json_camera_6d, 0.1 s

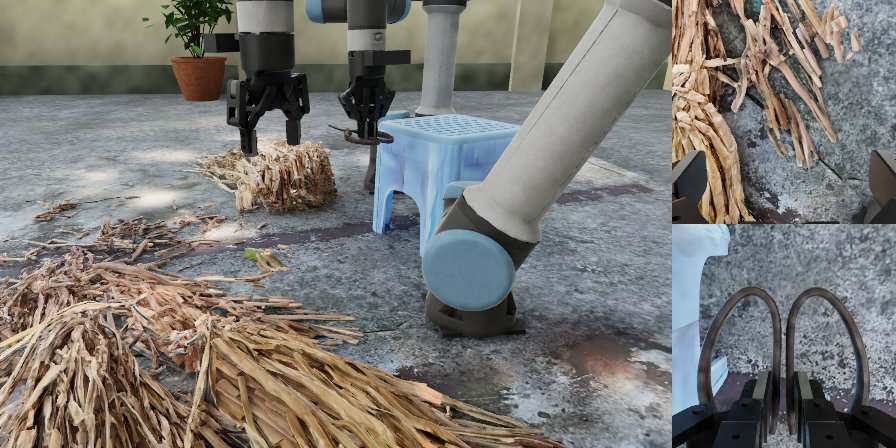R 65 -192 1055, 2 94 33, -84 20 -51, 13. L -93 -114 753, 1 94 35, 59 -29 75, 85. Camera 455, 0 -94 -35
{"right": {"position": [0.065, -0.192, 1.055], "rotation": [0.546, 0.261, -0.796, -0.837, 0.198, -0.510], "gripper": 0.013}, "left": {"position": [-0.093, -0.114, 0.753], "rotation": [-0.807, -0.201, 0.555, 0.590, -0.290, 0.753], "gripper": 0.085}}

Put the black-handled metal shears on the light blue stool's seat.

{"right": {"position": [0.094, -0.231, 1.041], "rotation": [0.427, 0.283, -0.859, -0.904, 0.155, -0.398], "gripper": 0.000}, "left": {"position": [-0.093, -0.114, 0.753], "rotation": [-0.807, -0.200, 0.555, 0.590, -0.290, 0.753], "gripper": 0.085}}
